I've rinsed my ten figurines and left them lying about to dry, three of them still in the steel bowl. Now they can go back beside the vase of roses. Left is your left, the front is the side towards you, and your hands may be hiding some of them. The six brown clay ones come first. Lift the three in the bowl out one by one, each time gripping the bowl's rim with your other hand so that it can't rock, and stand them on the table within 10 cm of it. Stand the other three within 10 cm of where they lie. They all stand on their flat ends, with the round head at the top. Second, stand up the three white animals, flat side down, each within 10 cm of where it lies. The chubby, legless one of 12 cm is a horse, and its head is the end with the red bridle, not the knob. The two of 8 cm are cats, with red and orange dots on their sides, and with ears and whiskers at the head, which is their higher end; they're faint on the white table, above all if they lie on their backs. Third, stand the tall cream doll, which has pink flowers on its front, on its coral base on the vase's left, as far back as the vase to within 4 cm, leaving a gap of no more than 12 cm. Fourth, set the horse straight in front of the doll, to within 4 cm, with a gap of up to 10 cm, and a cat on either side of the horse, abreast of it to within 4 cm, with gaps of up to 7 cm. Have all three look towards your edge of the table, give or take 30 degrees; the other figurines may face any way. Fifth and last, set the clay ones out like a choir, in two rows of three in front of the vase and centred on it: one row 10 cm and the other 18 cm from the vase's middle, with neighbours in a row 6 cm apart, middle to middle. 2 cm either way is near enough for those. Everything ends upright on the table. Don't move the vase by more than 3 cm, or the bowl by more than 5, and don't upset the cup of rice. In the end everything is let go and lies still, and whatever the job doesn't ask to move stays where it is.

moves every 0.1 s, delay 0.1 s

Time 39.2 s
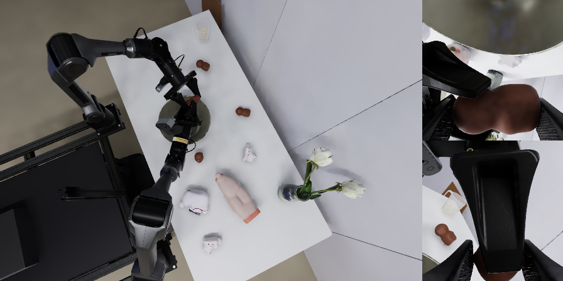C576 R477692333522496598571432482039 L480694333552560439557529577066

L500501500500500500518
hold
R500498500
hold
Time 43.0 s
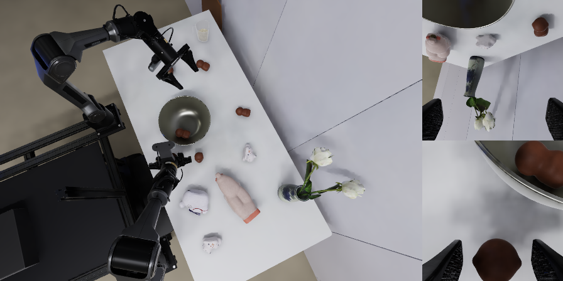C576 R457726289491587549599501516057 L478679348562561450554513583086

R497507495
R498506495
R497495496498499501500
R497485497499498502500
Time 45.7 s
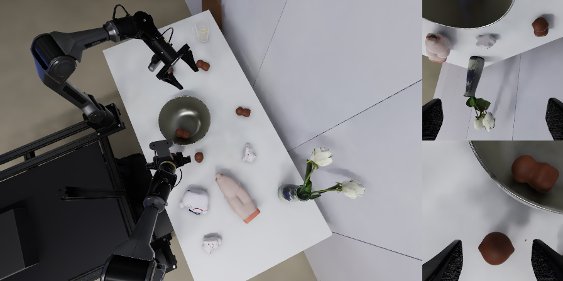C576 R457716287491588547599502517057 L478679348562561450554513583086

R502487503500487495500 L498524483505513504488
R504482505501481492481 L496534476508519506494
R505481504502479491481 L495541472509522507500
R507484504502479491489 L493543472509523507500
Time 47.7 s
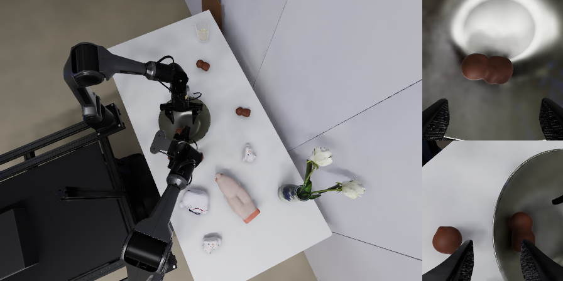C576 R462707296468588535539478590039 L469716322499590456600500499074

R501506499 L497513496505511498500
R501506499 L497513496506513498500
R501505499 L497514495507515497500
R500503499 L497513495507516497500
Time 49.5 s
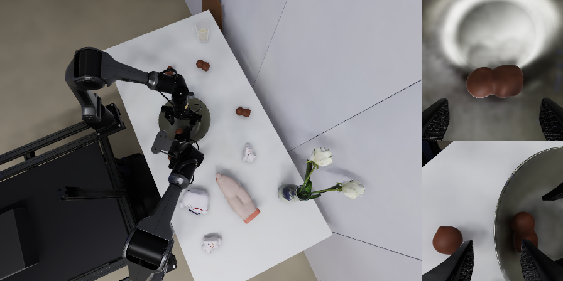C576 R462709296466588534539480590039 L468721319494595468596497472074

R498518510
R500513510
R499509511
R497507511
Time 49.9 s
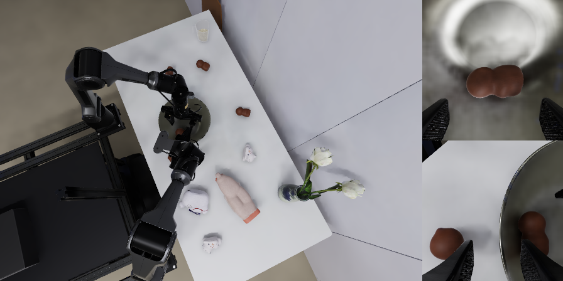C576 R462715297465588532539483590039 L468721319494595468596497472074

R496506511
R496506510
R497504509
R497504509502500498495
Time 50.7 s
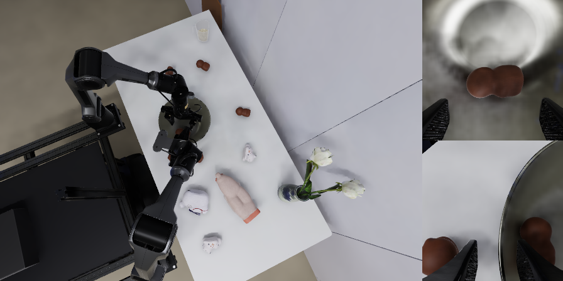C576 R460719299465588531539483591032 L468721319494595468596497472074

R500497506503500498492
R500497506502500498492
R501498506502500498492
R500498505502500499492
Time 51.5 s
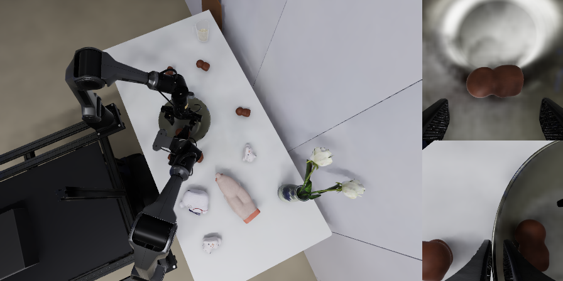C576 R460719300466588533539481590009 L468721319494595468596497472074

R501500500500500500495
R501500500500501500495
R501500500500501500495
R501500500500501500495
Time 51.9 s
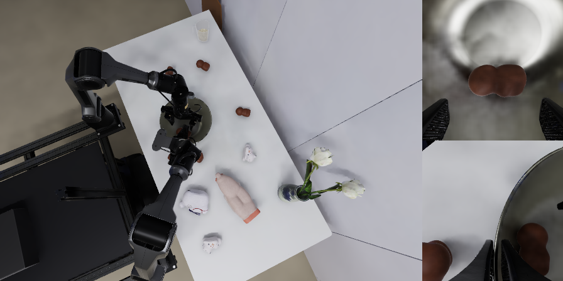C576 R459719301466588533538481591006 L468721319494595468596497472074

R501500500500501500506
hold
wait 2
L502511497499506500500
L504522493497512500500
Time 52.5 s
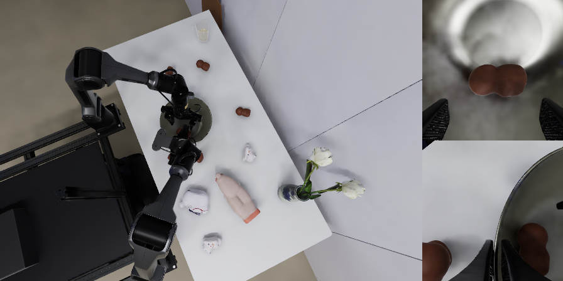C576 R459719301466588533538480590006 L468721319494594468596497471074

L504528491497512500500
L505527489497508499500
L505521490498504498500
L503517491
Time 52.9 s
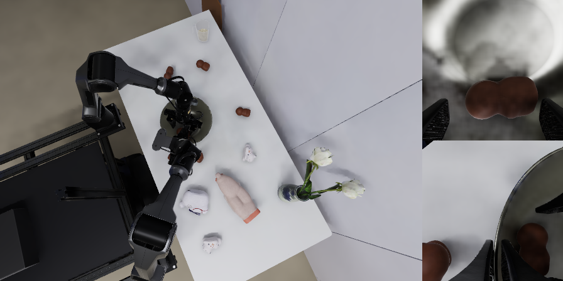C576 R460719301466588534539480590006 L468731317488594467592497460074

L501512494
L500509495
L500505497
L500502498
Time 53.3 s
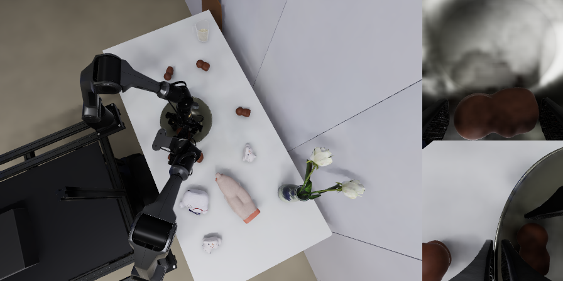C576 R460719301466588534539480590006 L468735315489594466591496459074

hold
hold
L501499498
L501499499500499500460
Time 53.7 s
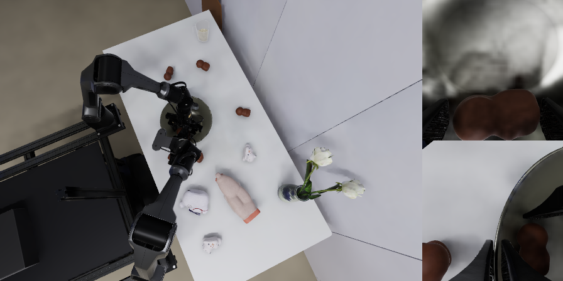C576 R460719301466588534539480590006 L468735315489594466591496460074

L501499499500499500460
L501500500500499500460
L500500499500500500460
L500500500500500500460
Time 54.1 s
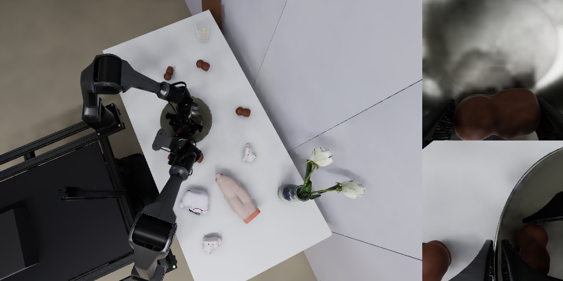C576 R460719301466588534539480590006 L468735315489593466591496460064

L508486502500500499490
L515472504500500498490
L527454508500499496490
L535441513501498494490
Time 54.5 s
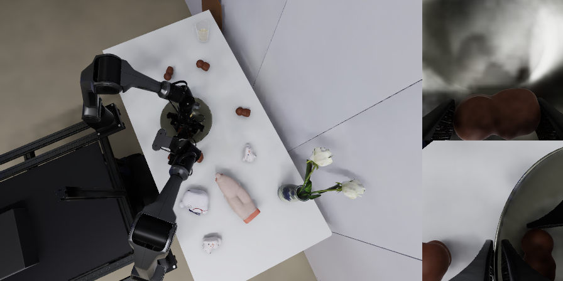C576 R460719301466588534539480590006 L471732315490593466591495460064

L539435519502497492490
L539434522503496492490
L524454518503497495490
L509474512502498498490
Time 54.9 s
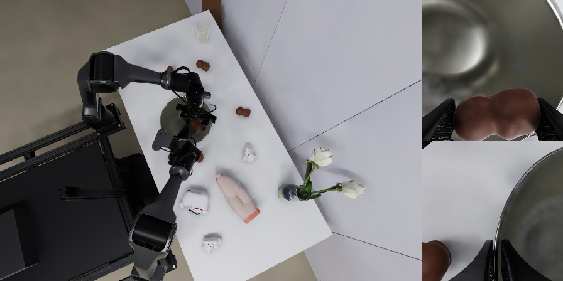C576 R460719301466588534539480590006 L485714318499594467591487462064

L499489507
L498492506
L499492506
L499492506
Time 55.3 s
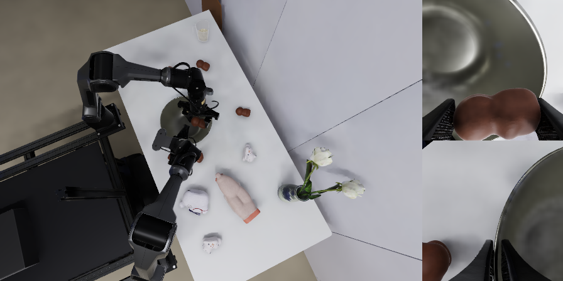C576 R460719301466588534539480590006 L486712319500594467592487462064

L500493505
L501494504
L501497502
hold
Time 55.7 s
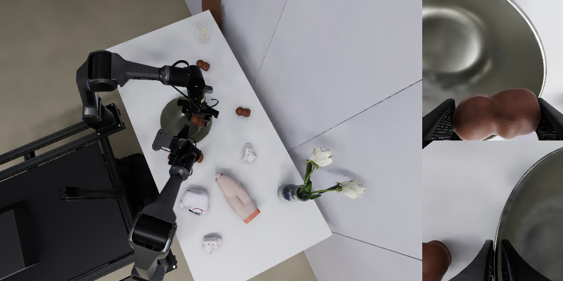C576 R460719301466588534539480590006 L486710320500595468592487462064

hold
hold
R500500499500500500532 L501496508498493500490
R500500499500500500532 L502492516495486500490
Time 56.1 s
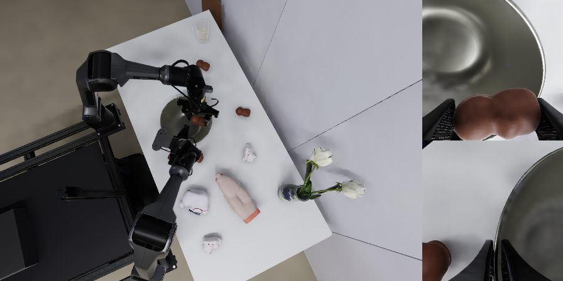C576 R460719301466588533539481590011 L486710321501595468592487463064

R506487495500500500521 L503489522493480500490
R511472491 L502488521491478500490
R518464492504503495500 L501488518490478501490
R523461493506506490500 L500489516489479501490
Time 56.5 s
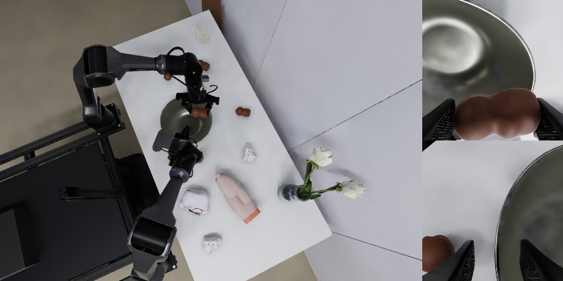C576 R461715299467588534539480590037 L487706329509593464597484484064

R524466498509509486500 L499488514488479501490
R524471502511511485500 L498488511487479501490
R523472507514512484529 L498486508486480501490
R520470509516511485529 L499485505486480501490
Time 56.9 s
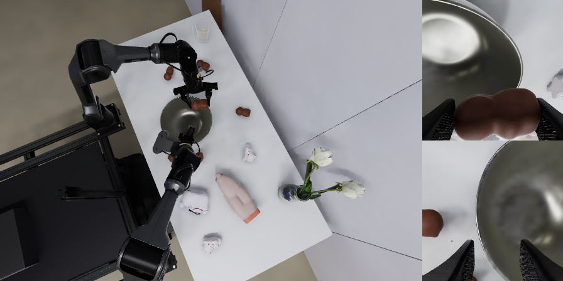C576 R468706297481588543543469585037 L487702334517589457599484506064

R517468511517510485516 L499484501485481501490
R516467512519509486500 L499484498484481500490
R516470513520509487500 L498485495483482500490
R518472514521509488500 L499486493482482500490
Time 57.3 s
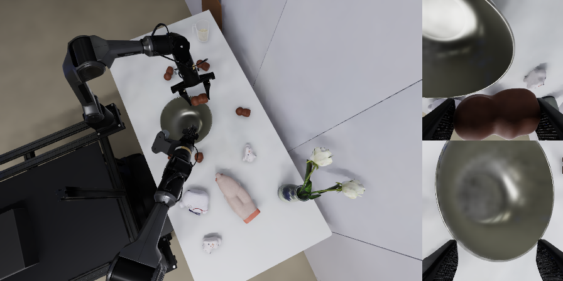C576 R475696300504580560545445570065 L486696336528581449594487532064

R518477516522509490500 L500487492482483500490
R519481517523508490500 L501488492482482500490
R520492520524507493500 L502489493482482500490
R521501522525506495500 L502489494482482500490
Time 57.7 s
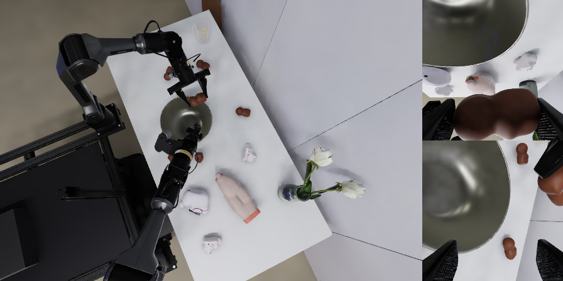C576 R482692304519563575544426551065 L485691333537571441587496550064

R518503525526502498500 L502490495482482500490
R516503525525499499500 L502491496482482500490
R512496523525497502500 L502492497482481501490
R507491522525494503500 L502493498483481501490
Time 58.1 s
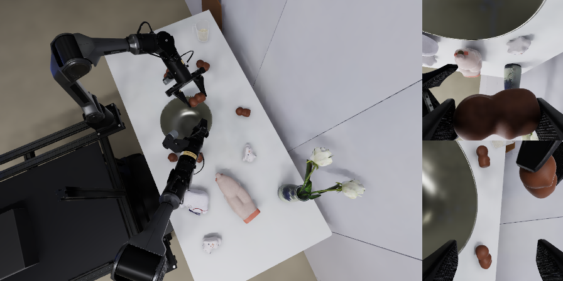C576 R488693311524541588543414528065 L485687331549560437576507565064

R503492515518495502500 L503496499488486501490
R500491512517493503500 L502496500488487501490
R499491511516492504500 L501497501487486501490
R500492509514493504500 L501498501489488501490
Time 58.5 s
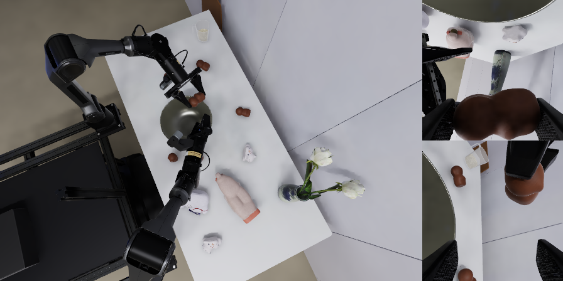C576 R489692316518523596545412513065 L484685330557552437565517574064

R498490508514492504500 L502500502493492501490
R496489508516490505500 L502501502496495501490
R497489507514491505500 L502502501498497501490
R495489504514489505500 L502502501498497500490
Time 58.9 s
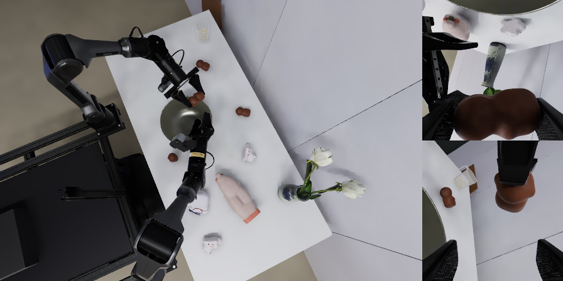C576 R489690318509509599549413504065 L484685330561548438560523577064

R494489502514488506500 L502502501498497500490
R495491501513490505500
R496494501508493504500
R498496501505497502500
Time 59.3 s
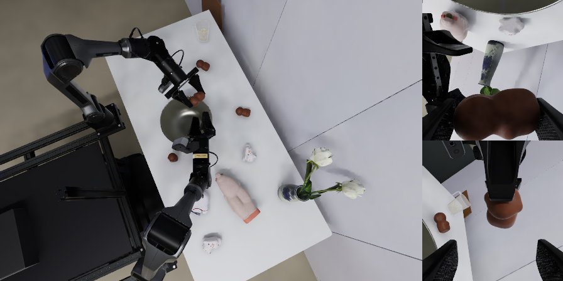C576 R487687318498497600554416498065 L485685331563548439558524578064

R500497502
R501498502
R501499502
R501498502
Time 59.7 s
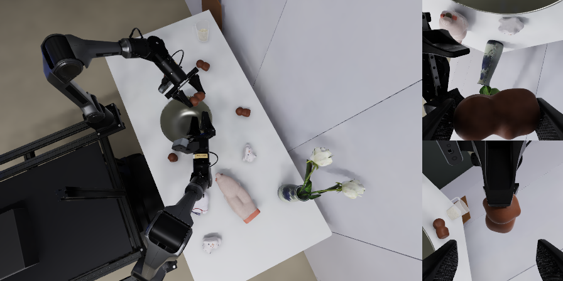C576 R487687318497494600555417497065 L485685331563547439558524578064

hold
hold
hold
hold
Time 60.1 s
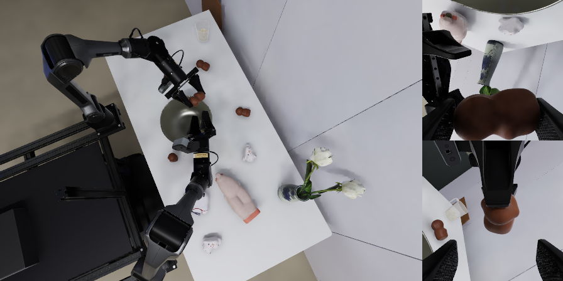C576 R487687319497493600555417496065 L485685331563547439558524578064

hold
R500496513500497501500
R500492524501495501500
R499494523500496501500
R498499522498497501500
R495503521497498501500
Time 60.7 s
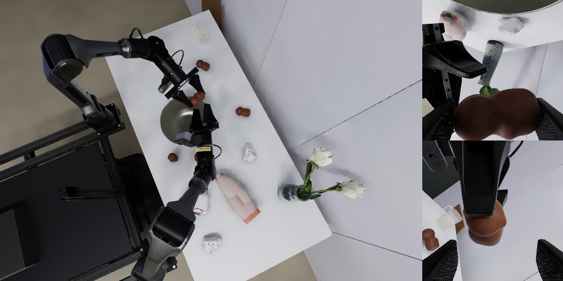C576 R488683324494489599556417495065 L485685331563547439558524578064

R494503522497498500500
R494503517497499500500
R494504514497499500500
R494504513497499500500
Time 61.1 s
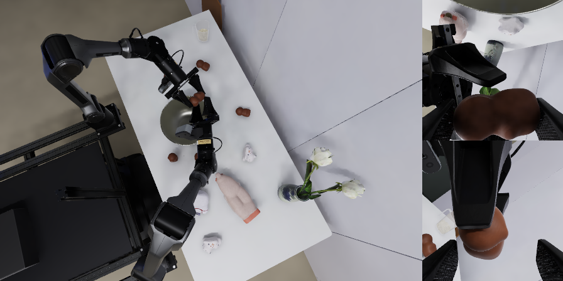C576 R488682330492489599557418495065 L485685331563547439558524578064

R495504512497500500500
R495504512497500500500
R496504510497500500500
R496504510
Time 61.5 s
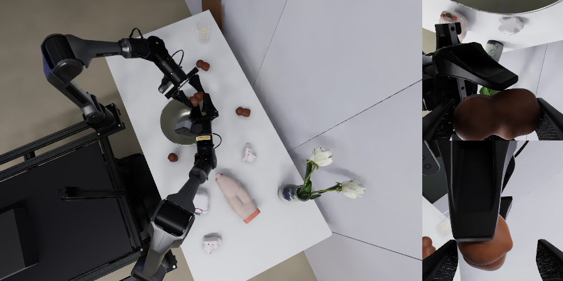C576 R488682333492490599557418496065 L485685331563547439558524578064

R496504510
R496504508
R497504505497500500487
R497504503497500500487
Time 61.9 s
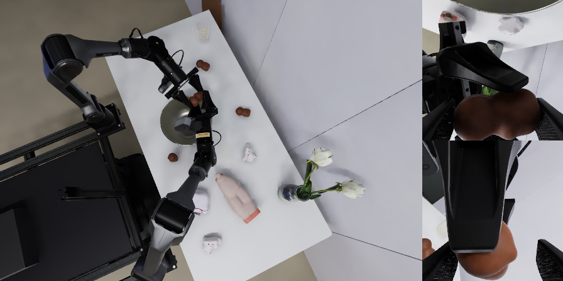C576 R487682336492490599557418497063 L485685331563547439558524578064

R498504503498501500492
R498504502
R498503502
R498503502
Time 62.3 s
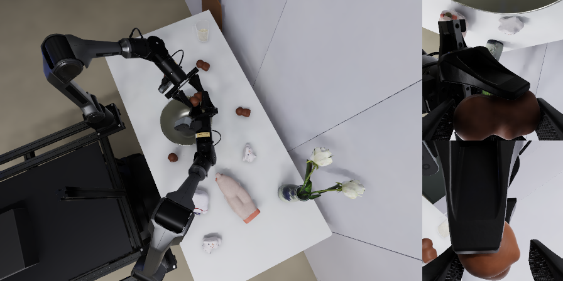C576 R487683336492491599557418497053 L485685331563547439558524578064

R499502501498500499460
R499501501499500499460
R501499500500500500461
R501498500500500500463
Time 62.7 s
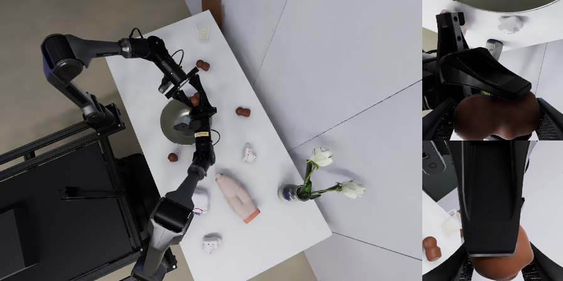C576 R486684336492493599557418499038 L485685331564547439557524578064

R501498500500500500463
R501498500500500500463
R501498500
R501498500
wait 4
L499500500501501500522
L499500500501501500522
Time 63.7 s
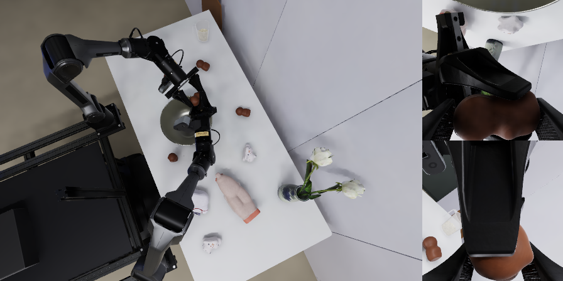C576 R486684336492493599557418499038 L485685331564547439557524578065

L499500500500501500518
R499498499
R499497499
R499498499
